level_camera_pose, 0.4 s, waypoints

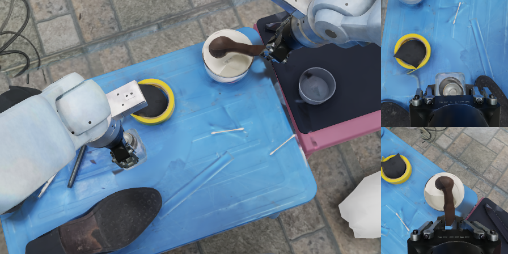R 144 1055 475, -28 94 18, 53 -1 85, 18. L -117 1088 291, 16 99 7, 45 -1 -89, 54. Camera 1196, 0 96 29, 100 0 0
R536764369472594518553499585018 L471772323516599507545499411054

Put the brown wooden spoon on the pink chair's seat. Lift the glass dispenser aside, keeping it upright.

R536759369471594518553499585000 L471769323516598508544500410013
